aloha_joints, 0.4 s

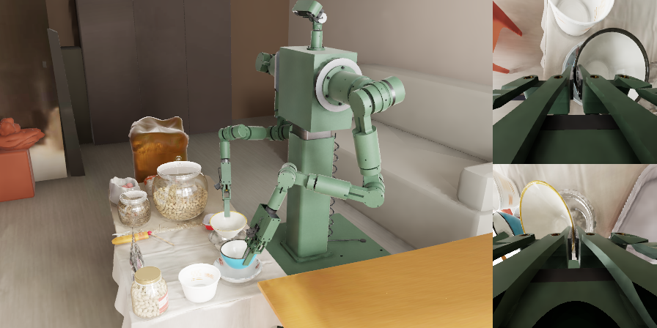R joints 103 -113 63 80 5 -84 -135, 400 -67 126, 12 44 -89, -22 -86 -45, 3. L joints -74 -91 125 -114 13 78 -38, 438 269 104, 36 -16 -92, 8 -98 20, 5. Torso joints 25. Base. Camera 915 1570 976, -32 -88 -34, -94 35 0
[-1.289, -1.597, 2.174, -1.986, 0.228, 1.364, -0.659, 0.06, 1.804, -1.971, 1.105, 1.399, 0.089, -1.458, -2.363, 0.04, 0.025, 0.000, 0.000, 0.000]

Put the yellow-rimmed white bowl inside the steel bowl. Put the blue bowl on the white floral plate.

[-1.282, -1.592, 2.150, -1.878, 0.218, 1.246, -0.659, 0.00, 1.801, -1.949, 1.116, 1.252, 0.109, -1.306, -2.397, 0.00, 0.025, 0.000, 0.000, -0.001]
